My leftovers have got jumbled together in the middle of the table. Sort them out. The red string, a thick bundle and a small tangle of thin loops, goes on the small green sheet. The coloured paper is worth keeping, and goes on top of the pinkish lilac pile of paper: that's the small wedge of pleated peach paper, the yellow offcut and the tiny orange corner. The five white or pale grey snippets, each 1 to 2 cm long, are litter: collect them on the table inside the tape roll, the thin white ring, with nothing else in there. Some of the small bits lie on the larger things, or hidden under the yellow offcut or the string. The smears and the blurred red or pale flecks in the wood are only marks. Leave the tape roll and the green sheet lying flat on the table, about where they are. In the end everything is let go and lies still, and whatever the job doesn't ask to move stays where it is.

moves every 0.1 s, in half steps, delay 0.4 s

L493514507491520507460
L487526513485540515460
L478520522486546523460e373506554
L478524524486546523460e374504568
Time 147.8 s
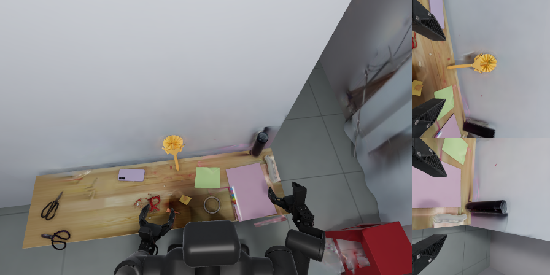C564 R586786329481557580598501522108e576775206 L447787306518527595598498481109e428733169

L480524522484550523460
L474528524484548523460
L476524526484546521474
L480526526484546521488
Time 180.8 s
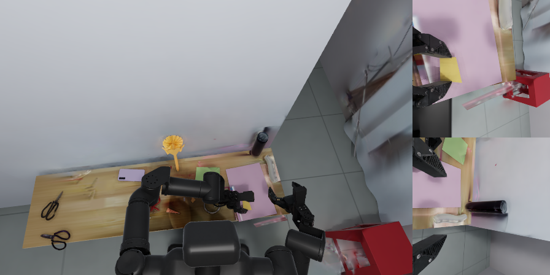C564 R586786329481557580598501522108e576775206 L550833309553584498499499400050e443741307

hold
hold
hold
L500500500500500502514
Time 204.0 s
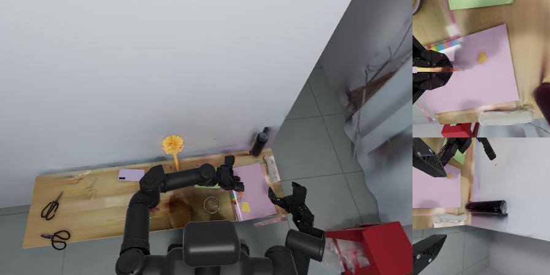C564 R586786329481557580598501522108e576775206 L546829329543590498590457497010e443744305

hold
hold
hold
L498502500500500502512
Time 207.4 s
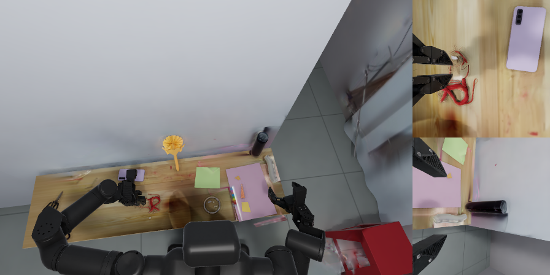C564 R586786329481557580598501522108e576775206 L409828312502600500600498509020e371717258

L500496506
L500496506
L501496506
L501498506
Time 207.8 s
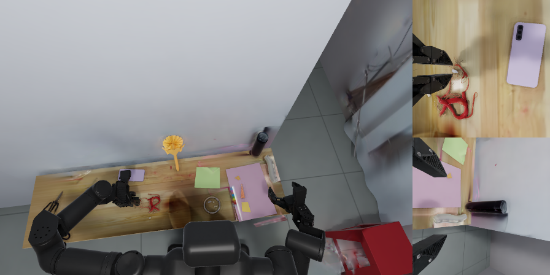C564 R586786329481557580598501522108e576775206 L403828311500600500600500510020e371716256

hold
hold
hold
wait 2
L502510500498514500500
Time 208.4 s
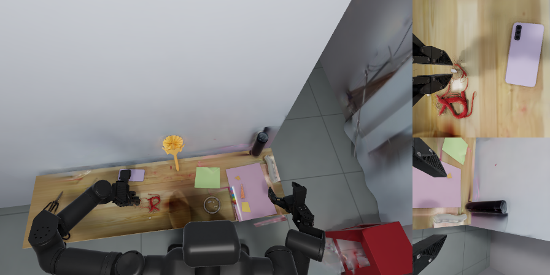C564 R586786329481557580598501522108e576775206 L403827311500600500600500510020e371716256

L504522502498530500500
L504530502500528500500
L502532498500518500500
L501530490498508500500
L501526490
L499520492
L499514492
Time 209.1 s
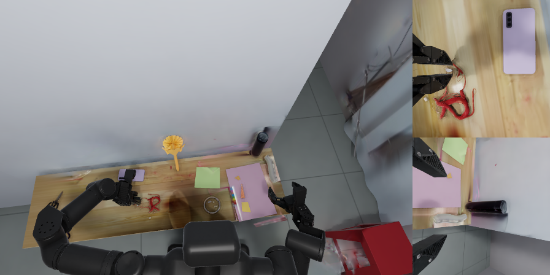C564 R586786329481557580598501522108e576775206 L404831313500600501600500493020e372718260

L499508492
L499506492
L499504494
L500504494
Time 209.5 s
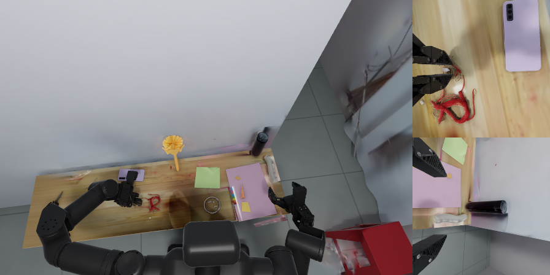C564 R586786329481557580598501522108e576775206 L404835313500600501600500491020e373719262

L500504494
L500504494
L500502496
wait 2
L500500500500500500486
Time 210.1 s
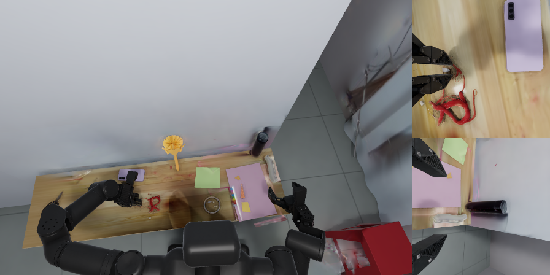C564 R586786329481557580598501522108e576775206 L404836313500600501600500491020e373719262

L500500500500500500486
L500500500500500500491
hold
hold
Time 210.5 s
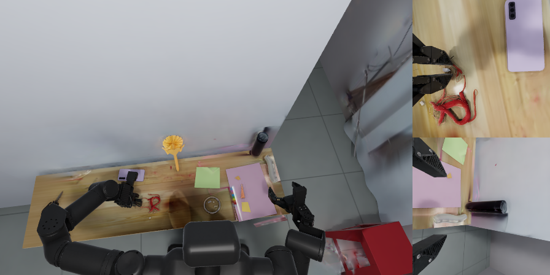C564 R586786329481557580598501522108e576775206 L404836312500600500600500491018e373720262

hold
L500488500
L500476500
L508458505
L517446507
L513464509
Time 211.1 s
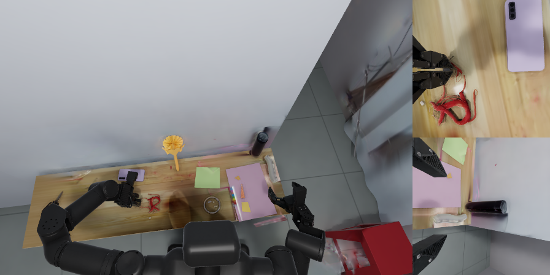C564 R586786329481557580598501522108e576775206 L404836312500600500600500491007e373719261

L505486508
L500496504
L500496504
L500496504
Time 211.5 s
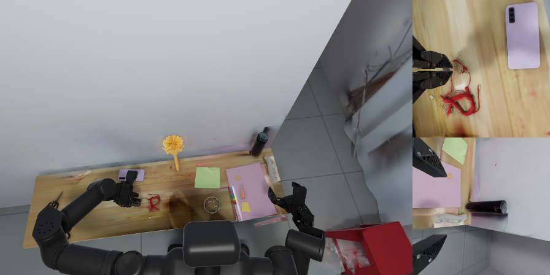C564 R586786329481557580598501522108e576775206 L405830311500600499600500491007e372718260

L500496504
L500496504
hold
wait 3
L522498500500502500500
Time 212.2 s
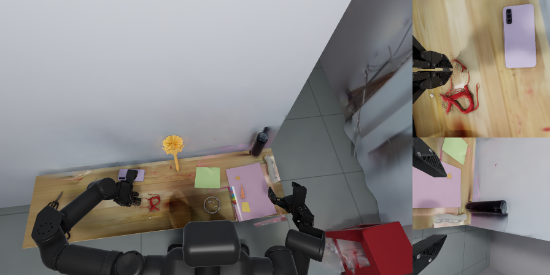C564 R586786329481557580598501522108e576775206 L406828312500600500600500491007e372717259

L544496498500506500500
L579496494500512500500
L597496492498514500500
L617498488498518498500
L621500488498518498500
L626502484498518498500
